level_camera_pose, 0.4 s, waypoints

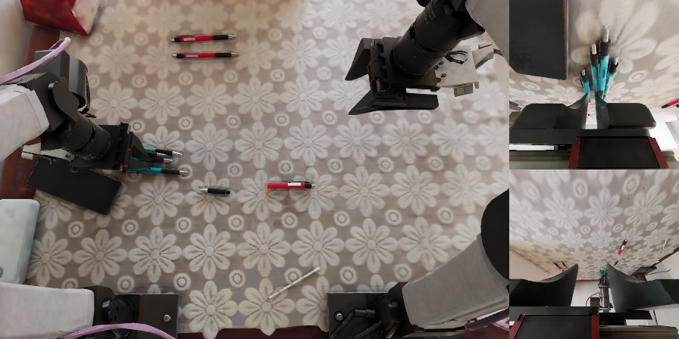R 169 473 266, -12 99 -2, 1 -2 -100, 60. L -209 587 183, 13 99 1, 8 -2 100, 14. Camera 609, 0 96 28, 100 0 0
R542618316488599498501498400060 L448647296513599501508498600014

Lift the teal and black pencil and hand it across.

R542618316489599497501498400060 L448646293513599494506505600014
